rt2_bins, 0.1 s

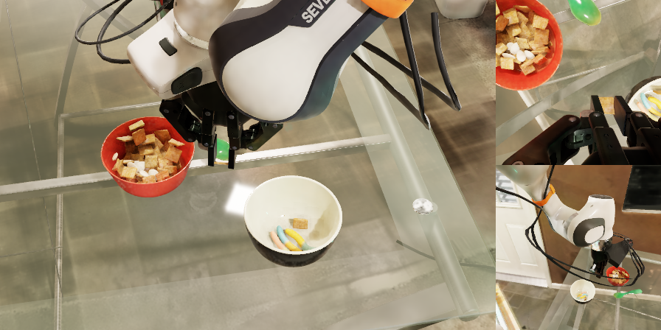R 481 -125 114, 6 -9 -99, -99 -15 -4, 19. Camera 279 406 721, 21 -64 -74, -95 -31 0

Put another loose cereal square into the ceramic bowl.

0 120 130 128 130 129 128 199
